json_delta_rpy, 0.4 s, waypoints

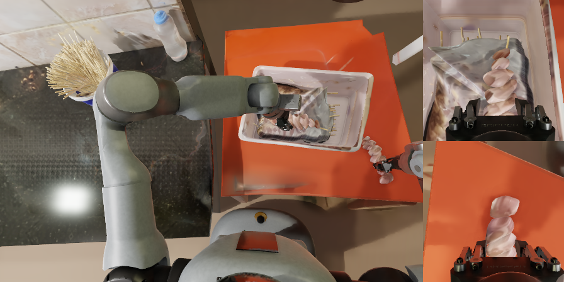R 341 -427 -103, 16 6 -98, -35 94 0, 44. L 468 -112 25, 10 -39 -91, -98 13 -16, 57. Camera 137 -8 973, 25 18 -95, 5 -98 -17

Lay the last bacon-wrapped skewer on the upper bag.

{"right": {"position": {"x": 0.9, "y": 0.8, "z": 38.2}, "rotation": {"roll": -0.3, "pitch": -0.5, "yaw": 2.0}, "grip": 0.33}, "left": {"position": {"x": -3.2, "y": 8.4, "z": 40.2}, "rotation": {"roll": 0.0, "pitch": 0.1, "yaw": 0.0}}}
